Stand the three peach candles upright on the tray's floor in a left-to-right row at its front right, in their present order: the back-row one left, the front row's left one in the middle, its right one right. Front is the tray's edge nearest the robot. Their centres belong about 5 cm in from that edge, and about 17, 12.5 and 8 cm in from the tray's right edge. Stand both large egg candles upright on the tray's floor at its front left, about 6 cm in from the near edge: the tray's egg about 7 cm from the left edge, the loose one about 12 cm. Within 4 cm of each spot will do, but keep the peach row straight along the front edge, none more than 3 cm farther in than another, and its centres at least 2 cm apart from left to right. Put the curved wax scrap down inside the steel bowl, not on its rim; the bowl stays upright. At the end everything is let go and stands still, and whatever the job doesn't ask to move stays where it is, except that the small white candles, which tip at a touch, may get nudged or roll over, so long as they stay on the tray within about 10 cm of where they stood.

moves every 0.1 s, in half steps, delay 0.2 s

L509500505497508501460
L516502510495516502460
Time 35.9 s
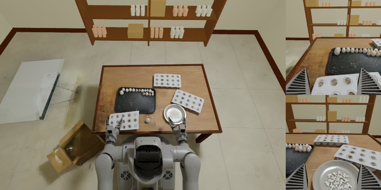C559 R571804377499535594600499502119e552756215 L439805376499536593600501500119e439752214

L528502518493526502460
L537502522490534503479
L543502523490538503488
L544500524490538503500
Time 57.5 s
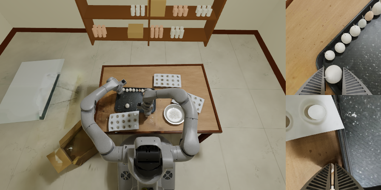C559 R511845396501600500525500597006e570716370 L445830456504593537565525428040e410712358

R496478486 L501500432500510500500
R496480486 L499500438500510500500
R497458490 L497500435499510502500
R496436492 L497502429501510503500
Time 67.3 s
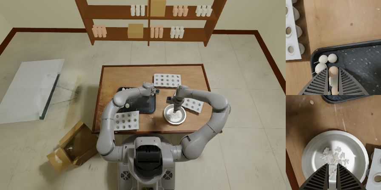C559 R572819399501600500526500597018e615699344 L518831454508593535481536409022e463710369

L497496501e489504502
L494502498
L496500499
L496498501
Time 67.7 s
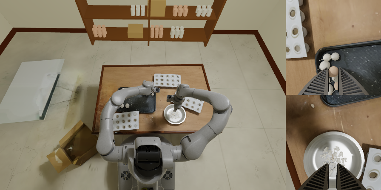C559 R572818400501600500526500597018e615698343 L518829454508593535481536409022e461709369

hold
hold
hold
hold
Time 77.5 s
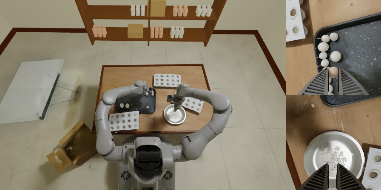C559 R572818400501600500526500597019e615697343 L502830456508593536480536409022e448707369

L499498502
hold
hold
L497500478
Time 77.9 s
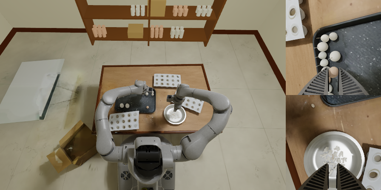C559 R572818400501600500526500597019e615697343 L502830455507593536481536409022e446707369

L496500456500504500500
L495498437500506500500
L492498432501506498500
L491500435500506500500
L491498435500506500500
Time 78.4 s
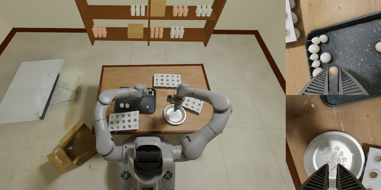C559 R572818400501600500526500597019e615697343 L502830443509593535477536410022e440705368

L492498432500508500500e453500490
L490500431500508500500e453504490
L492512433
L493518442500504500500
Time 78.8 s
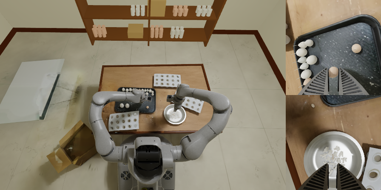C559 R572818400501600500526500597019e615697343 L501830431511593535472537411022e433704367

L496520450
L495526466
L495530477
L497528484
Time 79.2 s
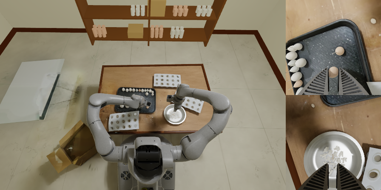C559 R572818400501600500526500597019e615697343 L500833422512593535471537412022e428706366

L498524487
L498520489
L496514492
L498512493
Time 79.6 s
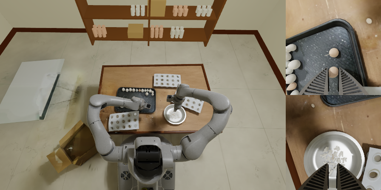C559 R572818400501600500526500597019e615697343 L500837420512593535471537412022e428709367

L499514496
L499516497
L496516499
L500512500
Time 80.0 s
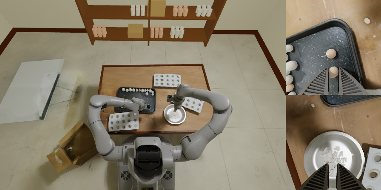C559 R572818400501600500526500597019e615697343 L500839419511593535471537412022e428711367

L501508498e506494500
L502504501e504492499
L506498502
L506498502
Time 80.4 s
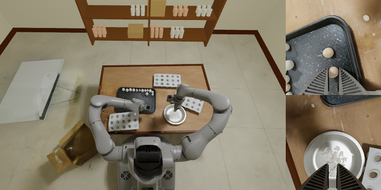C559 R572818400501600500526500597019e615697343 L499841419511593535471536412022e429711367

L504498499
L504498501
hold
hold
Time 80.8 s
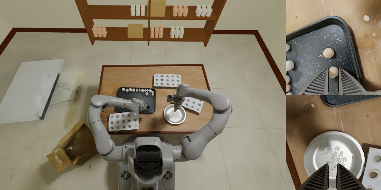C559 R572818400501600500526500597019e615697343 L499841419511593535471537412022e429711367

hold
hold
L500500500500502500514
L501500498500502500510
L498500499500500500507
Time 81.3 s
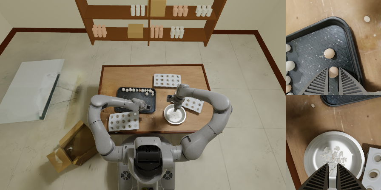C559 R572818400501600500526500597019e615697343 L500841419512593535471537412028e429711367

hold
L495480490
L493458483
L487444500
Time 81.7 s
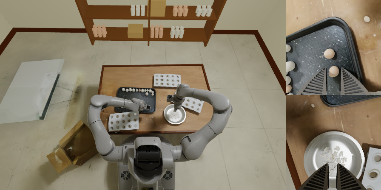C559 R572818400501600500526500597019e615697343 L500838418512593535470537412031e428708366

L483444517500496500500
L485462548
L489480566500496500500
L487492572500494500500
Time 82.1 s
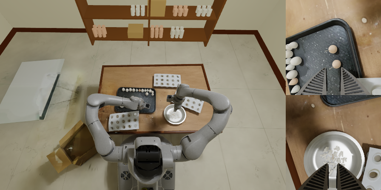C559 R572818400501600500526500597019e615697343 L497830423511593535472536411031e427704365

L492494569
L490496571500496500500
L490494571502494501500
L490494571
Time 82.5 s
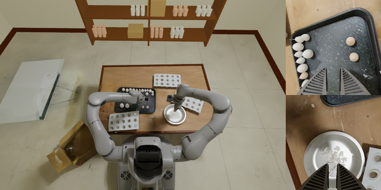C559 R572818400501600500526500597019e615697343 L495829435510593535475536410031e430703366

L491498569500496500500
L489500566500494500500
L491502561
L493502555498496499500
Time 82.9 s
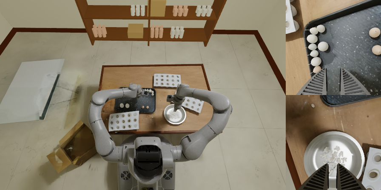C559 R572818400501600500526500597019e615697343 L492827450508593536479537410031e435704367

L494504547e520526509
L497504537e516524508
L499508521
L500510517500498500500
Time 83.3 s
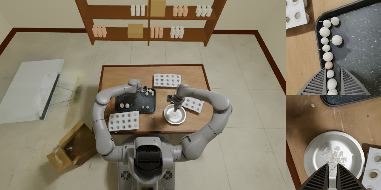C559 R572818400501600500526500597019e615697343 L491827460508593536481537409031e439707369

L499514515
L500514511
L503510510
L502510507
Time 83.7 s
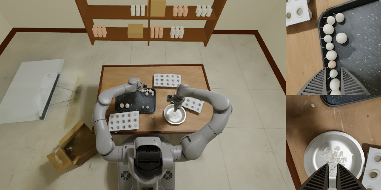C559 R572818400501600500526500597019e615697343 L490829463507593536482537409031e442709369

L502510507
L502510507
L502510507
L501506504
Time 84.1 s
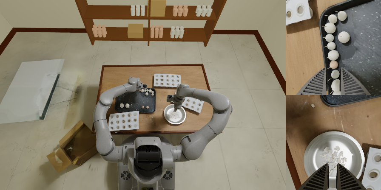C559 R572818400501600500526500597019e615697343 L490830465507593536482537409031e443711370

L502504501
hold
hold
hold
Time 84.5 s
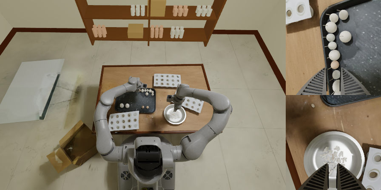C559 R572818400501600500526500597019e615697343 L490831466507593536482537409031e445713370

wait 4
L503518503
L506534508
L507540511
L506538513
L505532510
L506526508
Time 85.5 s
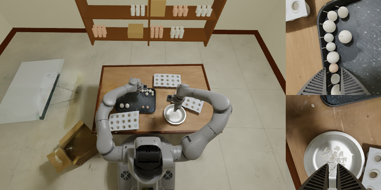C559 R572818400501600500526500597019e615697343 L491838468507593536482537409031e448717371

L504516508500500500494
L503508503500500500494
L502502501500500500487
L500500500500500500491
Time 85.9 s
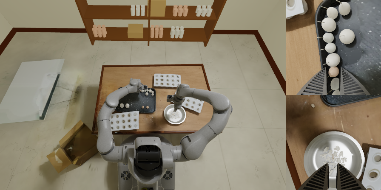C559 R572818400501600500526500597019e615697343 L491841469507593536482537409025e451720371

L500500500500500500494
L500500500500500500494
L500500500500500500494
L499478496500500500504
L497454490
L492436493
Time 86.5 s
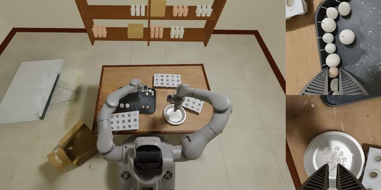C559 R572818400501600500526500597019e615697343 L492839468508593535480536409022e449718370

L492430493
L494454498
L495480502e485494499
L496496501e492504499
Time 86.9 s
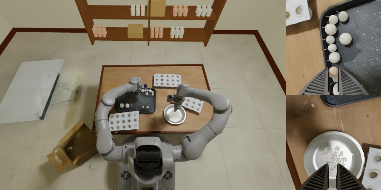C559 R572818400501600500526500597019e615697343 L492829467508593536481537409022e446713370

L492504497
L494504498
L494502498
hold
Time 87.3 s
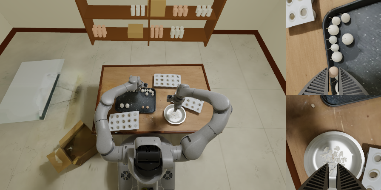C559 R572818400501600500526500597019e615697343 L491829467508593536481537409022e445712370

hold
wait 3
L498500480500508500500
L498500463500516500500
L495496449502524501500
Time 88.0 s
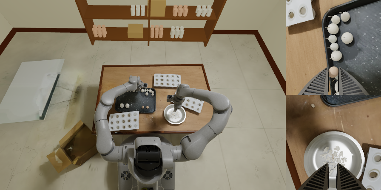C559 R572818400501600500526500597019e615697343 L491830465508593535480536409022e442711369

L498494440503530499500
L499494455503522499500
L499492455503522499500
L499494442503530499500
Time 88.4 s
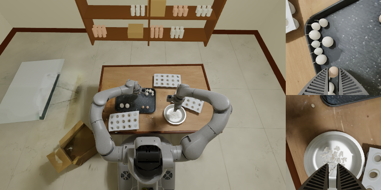C559 R572818400501600500526500597019e615697343 L490831453513593533466536413022e431708367

L500494451501524498500
L500492451501524498500e450496480
L500492441503530499500e444498474
L500496445501524498500
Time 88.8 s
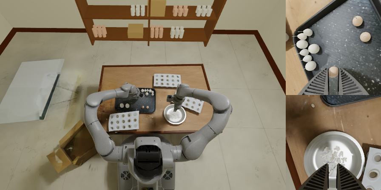C559 R572818400501600500526500597019e615697343 L489830443519593531451536421022e422705363

L498498444500524500500
L499498436500530500500
L500498451500524500500
L501504462501518498500
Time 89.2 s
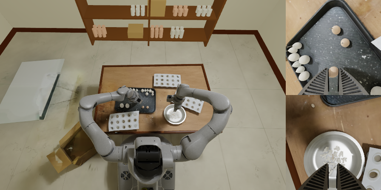C559 R572818400501600500526500597019e615697343 L489831429525593526436536432022e414705359

L501510462503516499500
L501510468501512498500
L504512482501506498500e487516495
L503518491e492520499
